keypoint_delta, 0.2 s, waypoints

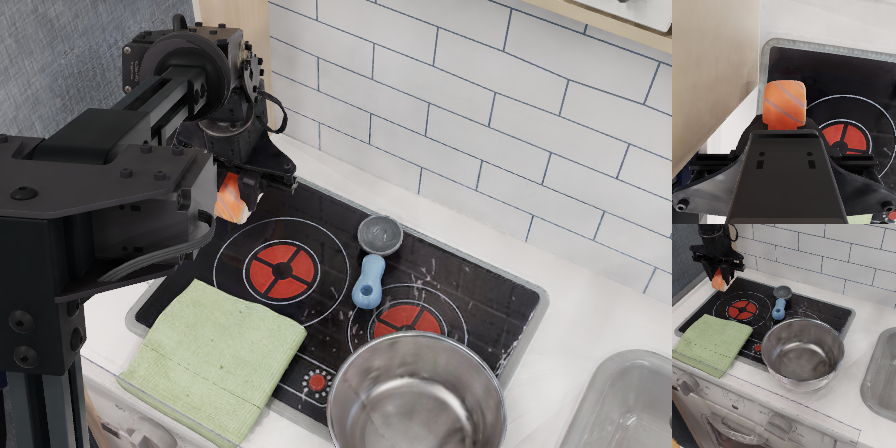R -79 567 465, 0 100 9, 92 4 -39, 22. Camera 616, 0 80 60, 100 0 0

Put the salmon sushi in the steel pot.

R535468457511501491493500497
